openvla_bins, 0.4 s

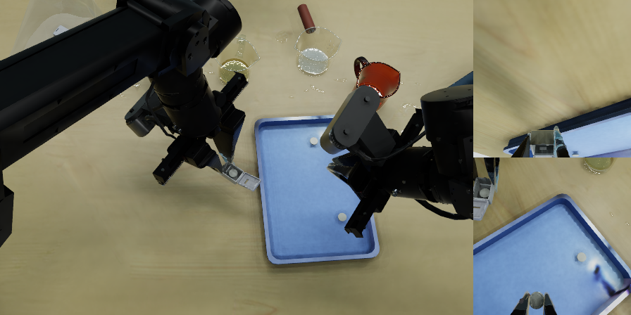R 126 11 687, -60 -6 80, 55 -76 36, 9. L -18 8 718, 29 59 75, 58 -73 36, 17. Camera 711, 4 -40 -92

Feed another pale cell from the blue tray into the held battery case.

87 132 127 128 129 127 10 128 128 128 128 128 128 9
